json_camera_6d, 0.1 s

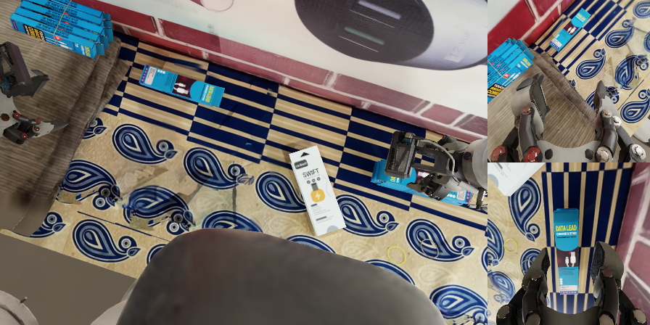R 303 12 921, -35 6 94, 27 -95 16, 59. L -309 -93 847, 67 -21 71, 43 89 -14, 64. Camera 1013, 0 -16 -99
{"right": {"position": [0.303, 0.012, 0.921], "rotation": [-0.898, -0.310, -0.313, 0.273, -0.949, 0.158], "gripper": 0.059}, "left": {"position": [-0.309, -0.093, 0.847], "rotation": [0.601, -0.402, -0.691, 0.430, 0.891, -0.145], "gripper": 0.064}}

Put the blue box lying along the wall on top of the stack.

{"right": {"position": [0.242, -0.014, 0.920], "rotation": [-0.893, -0.298, -0.336, 0.265, -0.954, 0.142], "gripper": 0.059}, "left": {"position": [-0.309, -0.093, 0.846], "rotation": [0.602, -0.401, -0.690, 0.429, 0.892, -0.144], "gripper": 0.066}}
